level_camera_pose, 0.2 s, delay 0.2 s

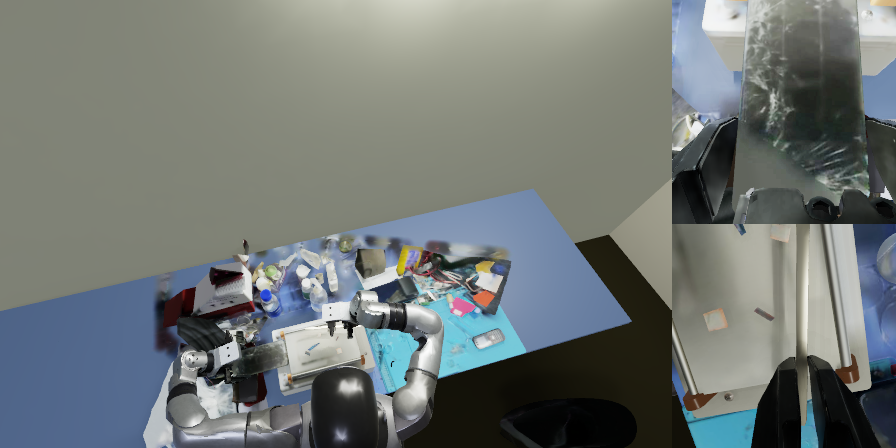R 9 1009 342, -27 96 -1, -5 0 100, 7. L -273 1044 252, 65 74 17, 25 1 -97, 72. Camera 1150, -2 82 56, 100 2 0
R502752336473596499495500600007 L432761313565574517525501403072

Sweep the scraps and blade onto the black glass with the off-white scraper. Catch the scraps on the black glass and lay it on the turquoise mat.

R503759336478598499497500600000 L432761313566573517525501403060
